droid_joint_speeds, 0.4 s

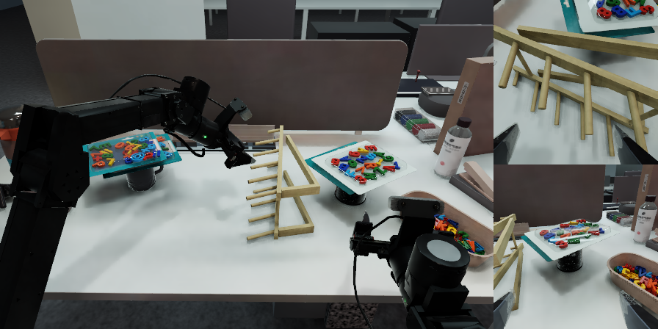R joints 2 4 1 0 9 1, 247 -318 155, 99 -12 -7, -12 -99 -3, 88. L joints -27 126 115 -33 33 29, 479 -48 163, 28 -75 -60, -94 -35 0, 79. Camera -212 -47 581, 84 -1 -55, -1 -100 0

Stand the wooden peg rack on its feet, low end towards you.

[0.00, 0.00, 0.00, 0.00, 0.00, 0.00, 0.00, -0.02, 0.08, 0.07, 0.04, -0.01, -0.03, 0.10]
